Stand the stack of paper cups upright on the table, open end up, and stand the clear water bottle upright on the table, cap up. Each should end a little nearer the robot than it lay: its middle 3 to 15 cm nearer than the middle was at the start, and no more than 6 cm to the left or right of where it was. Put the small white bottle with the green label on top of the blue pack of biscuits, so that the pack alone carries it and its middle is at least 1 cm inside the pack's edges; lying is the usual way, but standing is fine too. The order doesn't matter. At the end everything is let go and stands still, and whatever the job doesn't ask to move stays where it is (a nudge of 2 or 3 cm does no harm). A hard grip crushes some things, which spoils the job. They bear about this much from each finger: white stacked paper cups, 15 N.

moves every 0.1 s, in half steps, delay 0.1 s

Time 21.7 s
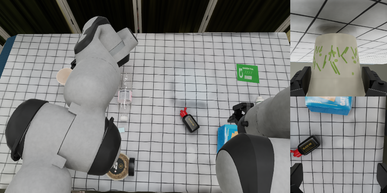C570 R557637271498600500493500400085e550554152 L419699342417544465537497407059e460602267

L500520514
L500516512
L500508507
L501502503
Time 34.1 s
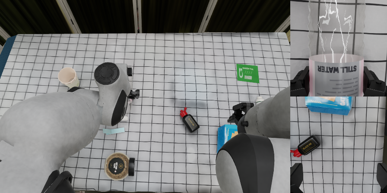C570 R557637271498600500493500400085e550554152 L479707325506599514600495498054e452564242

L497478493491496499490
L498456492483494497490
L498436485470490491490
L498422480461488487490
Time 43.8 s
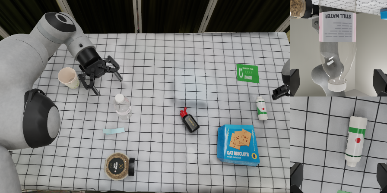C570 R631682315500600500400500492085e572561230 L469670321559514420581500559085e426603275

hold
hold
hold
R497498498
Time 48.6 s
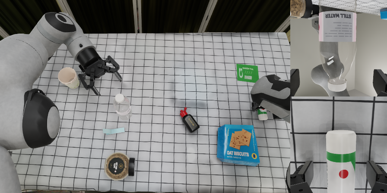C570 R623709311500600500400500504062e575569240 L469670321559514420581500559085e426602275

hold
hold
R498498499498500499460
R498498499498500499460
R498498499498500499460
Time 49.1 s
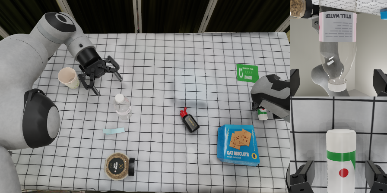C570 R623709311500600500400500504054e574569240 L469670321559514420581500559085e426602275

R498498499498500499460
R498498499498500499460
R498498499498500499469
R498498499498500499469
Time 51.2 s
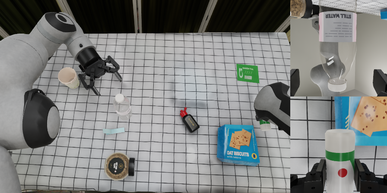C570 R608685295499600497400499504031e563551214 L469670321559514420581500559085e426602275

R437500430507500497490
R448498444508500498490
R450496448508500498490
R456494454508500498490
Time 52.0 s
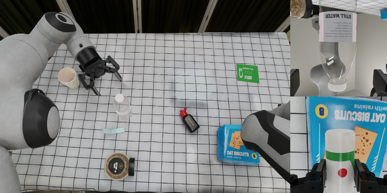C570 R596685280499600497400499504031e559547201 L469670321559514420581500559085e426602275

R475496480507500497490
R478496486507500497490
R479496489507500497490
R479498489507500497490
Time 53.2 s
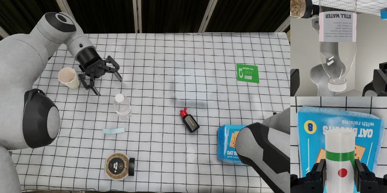C570 R591685275499600497400499504031e558546194 L469670321559514420581500559085e426602275

R493498500
R497498498
hold
R506498499
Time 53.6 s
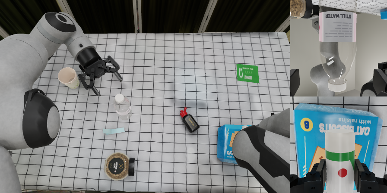C570 R590685275500600500400500504031e557546193 L469670321559514420581500559085e426602275

R507500500
R506500499
hold
hold
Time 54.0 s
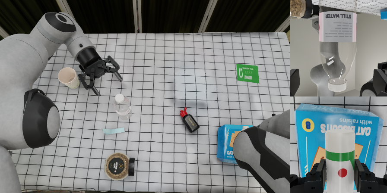C570 R590685275500600500400500504031e557546193 L469670321559514420581500559085e426602275

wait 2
R503522499
R506540499
R506540499
R507550500
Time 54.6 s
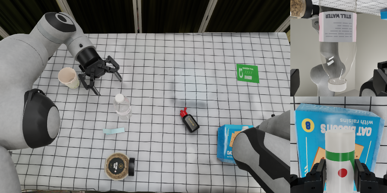C570 R590686275501600501400501504031e557546194 L469670321559514420581500559085e426602275

R509550501
R508548503
R508540503
R508536503
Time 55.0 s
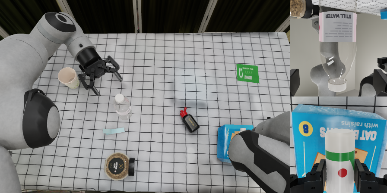C570 R591692274501600500400501504031e558547199 L469670321559514420581500559085e426602275

R508530503
R508530503
R507524504
R508524503
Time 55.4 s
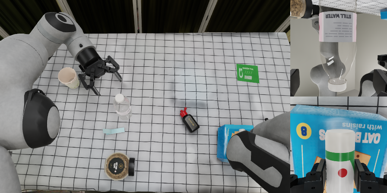C570 R591695274501600500400501505031e559548203 L469670321559514420581500559085e426602275

R508524503
R507522504
R507522504
R507518504
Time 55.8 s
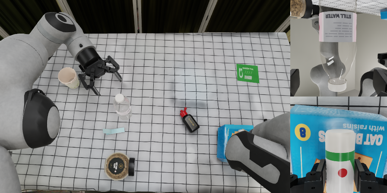C570 R591697274501600500400501505031e560548205 L469670321559514420581500559085e426602275

R507514504
R507512504
R507510504
R507508504
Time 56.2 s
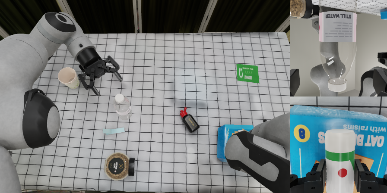C570 R591698274501600500400501504031e560548206 L469670321559514420581500559085e426602275

R506506506
R506504506
R504504505
R502504504
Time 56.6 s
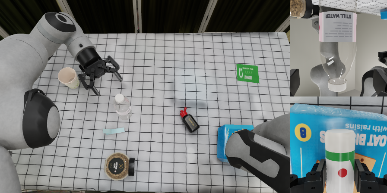C570 R592698274500600500400500504031e560549207 L469670321559514420581500559085e426602275

hold
hold
hold
hold
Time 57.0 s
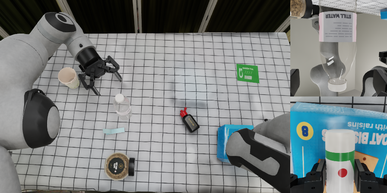C570 R592699275500600500400500504031e561549208 L469670321559514420581500559085e426602275

hold
hold
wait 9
R499500497499500502531
R499500497499500502531
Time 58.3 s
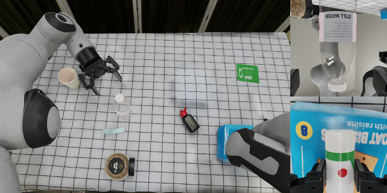C570 R592699275500600500400500504031e561549208 L469670321559514420581500559085e426602275

R499500497499500502531
R499498497500500500524
R503494499500500500515
R503492502500500500506
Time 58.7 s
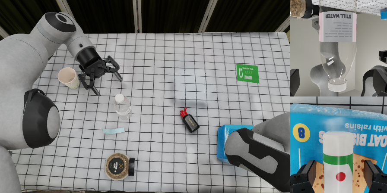C570 R592700274500600499400500504059e561549209 L469670321559514420581500559085e426602275

R503492502
R502492501
R503494499
R501494498
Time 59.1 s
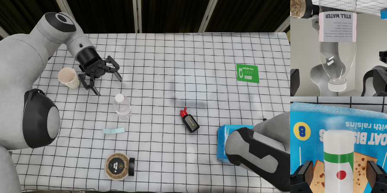C570 R592700275500600499400500504062e561549209 L469670321559514420581500559085e426602275

R501494498
R502496497
R502496497
R502478497
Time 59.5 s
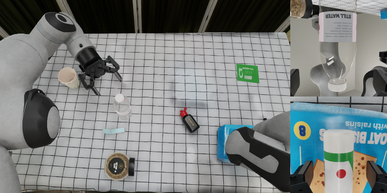C570 R592699275500600499400500504062e560549208 L469670321559514420581500559085e426602275

R502462497
R502428497
R504400498
R504390498
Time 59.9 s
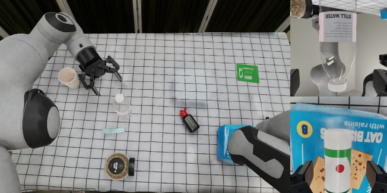C570 R591694275499600498400499503062e559548203 L469670321559514420581500559085e426602275

R504390498
R502410497
R501432494
R501462494
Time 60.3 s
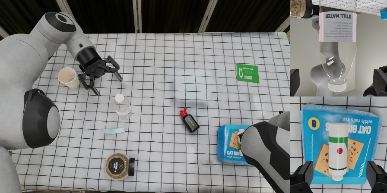C570 R592678275498600500400498503062e556546189 L469670321559514420581500559085e426602275

R500484496
hold
R502506497
R501508498
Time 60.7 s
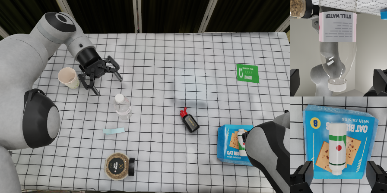C570 R592674275498600500400498503062e555546184 L469670321559514420581500559085e426602275

R503506499
R501506498
R500506500
R500506500
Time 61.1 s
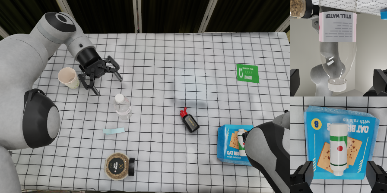C570 R592674274499600500400499504062e555546184 L469670321559514420581500559085e426602275

R500506500
R500506500
R502504501
hold
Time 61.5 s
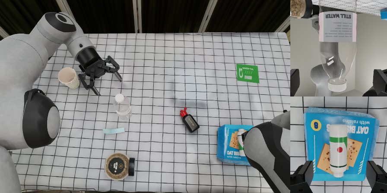C570 R592675274500600499400500505062e555546185 L469670321559514420581500559085e426602275

hold
hold
hold
hold
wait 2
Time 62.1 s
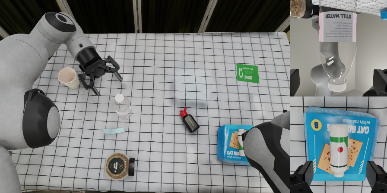C570 R592675274500600499400500505062e555546185 L469670321559514420581500559085e426602275

hold
hold
hold
hold
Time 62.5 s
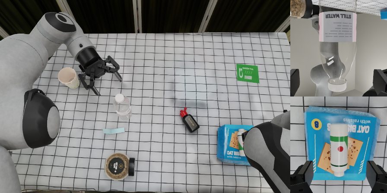C570 R592675275500600499400500505062e555546185 L469670321559514420581500559085e426602275

hold
hold
hold
hold
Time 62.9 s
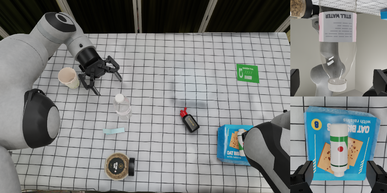C570 R592675275500600499400500505062e555546185 L469670321559514420581500559085e426602275

done
